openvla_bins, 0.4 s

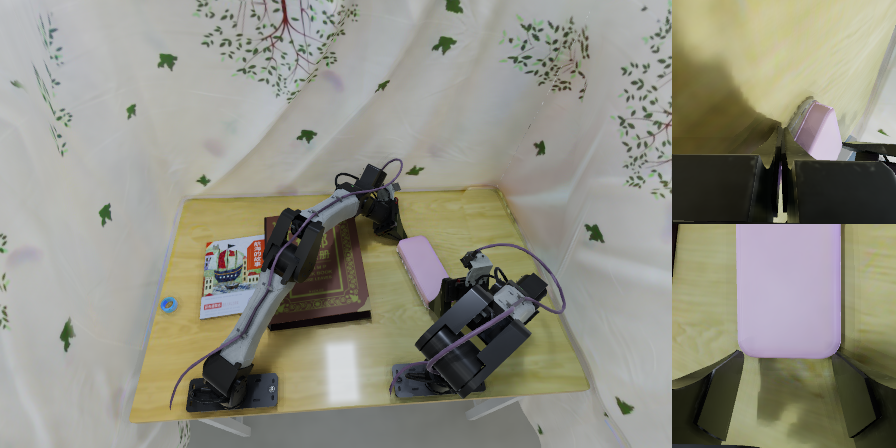R 274 192 917, -41 -17 90, 91 -7 40, 80. L 195 39 1052, 78 38 49, 61 -30 -73, 0. Camera 908, -3 -56 -83

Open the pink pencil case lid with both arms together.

132 124 124 116 97 152 236 128 128 128 128 128 128 0
